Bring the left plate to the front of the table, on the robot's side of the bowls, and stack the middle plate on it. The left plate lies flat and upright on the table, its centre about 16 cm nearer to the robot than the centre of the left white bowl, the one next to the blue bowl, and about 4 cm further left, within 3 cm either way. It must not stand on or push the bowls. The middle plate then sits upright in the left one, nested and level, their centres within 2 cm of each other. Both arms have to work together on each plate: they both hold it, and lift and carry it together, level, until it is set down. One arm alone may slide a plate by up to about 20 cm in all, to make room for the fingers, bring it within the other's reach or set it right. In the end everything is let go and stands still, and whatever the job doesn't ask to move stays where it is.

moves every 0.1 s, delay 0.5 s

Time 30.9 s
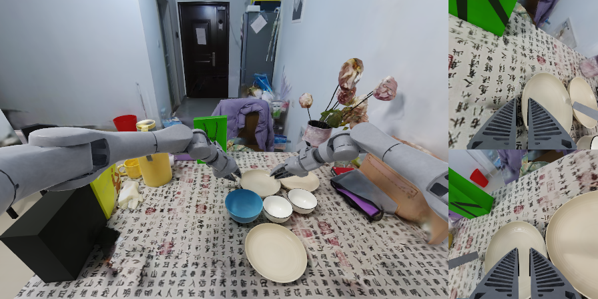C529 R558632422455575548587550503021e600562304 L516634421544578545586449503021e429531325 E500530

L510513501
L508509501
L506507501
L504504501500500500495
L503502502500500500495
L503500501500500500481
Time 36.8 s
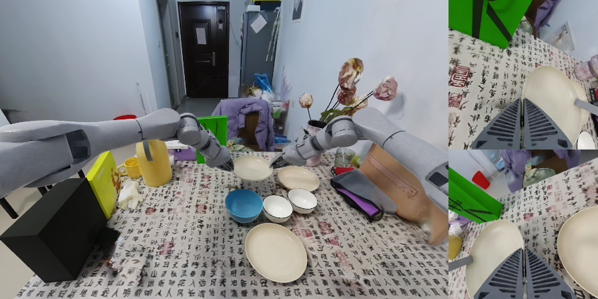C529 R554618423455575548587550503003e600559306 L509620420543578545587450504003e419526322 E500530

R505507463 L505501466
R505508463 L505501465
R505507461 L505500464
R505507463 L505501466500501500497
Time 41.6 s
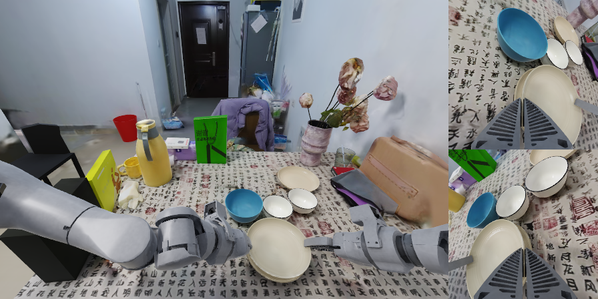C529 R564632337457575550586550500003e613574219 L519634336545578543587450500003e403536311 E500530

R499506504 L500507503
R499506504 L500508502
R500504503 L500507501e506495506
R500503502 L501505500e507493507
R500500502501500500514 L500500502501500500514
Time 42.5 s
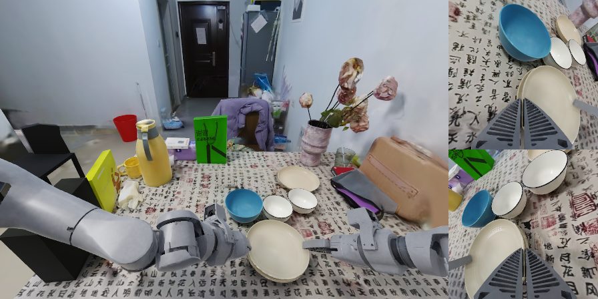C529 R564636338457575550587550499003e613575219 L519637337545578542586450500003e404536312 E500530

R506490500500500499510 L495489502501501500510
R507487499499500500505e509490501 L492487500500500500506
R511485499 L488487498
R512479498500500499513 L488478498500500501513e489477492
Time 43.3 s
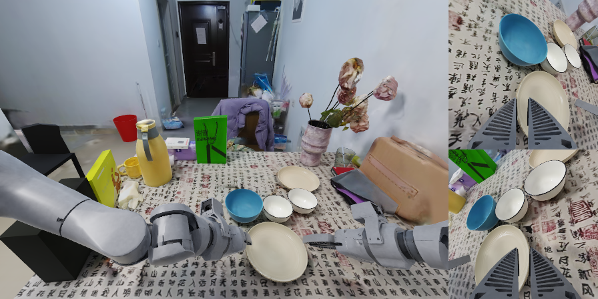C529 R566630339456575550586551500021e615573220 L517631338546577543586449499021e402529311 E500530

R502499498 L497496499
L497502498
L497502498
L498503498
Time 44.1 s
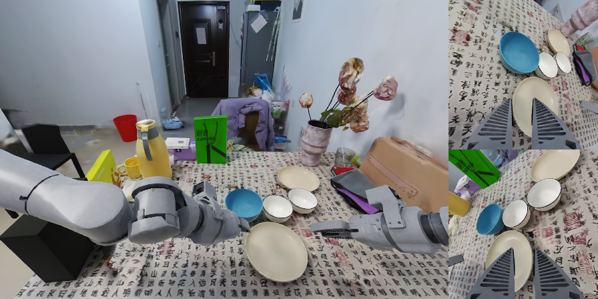C529 R570618338457575550587550500039e621566221 L513618338546578543586449500039e397518307 E500530

hold
hold
hold
hold
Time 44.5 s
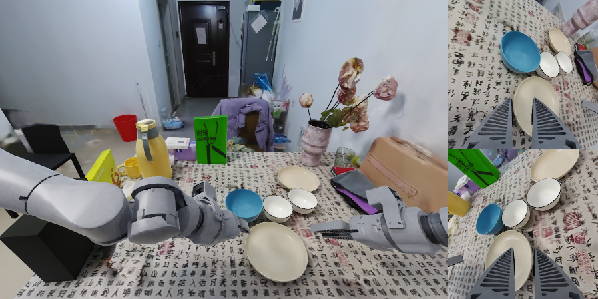C529 R570618338457575550587550500039e621566221 L512619338546578543586450500039e397518307 E500530

hold
hold
hold
hold
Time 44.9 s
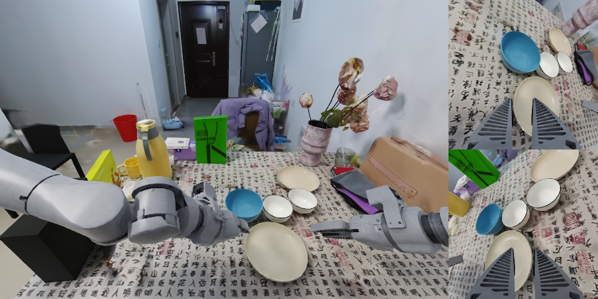C529 R570618338457575550587550499039e621566221 L512619338545578543586450500039e397518307 E500530

hold
hold
hold
hold
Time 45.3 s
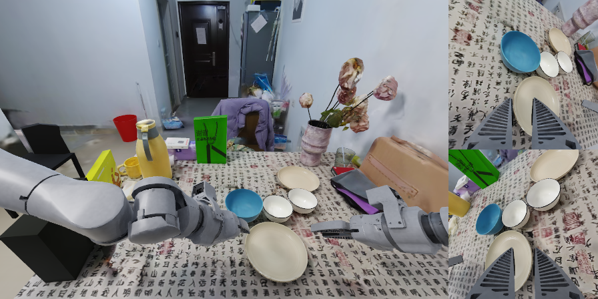C529 R570618338457575550587550499039e621566221 L512619338545578543586450500039e397518307 E500530

done
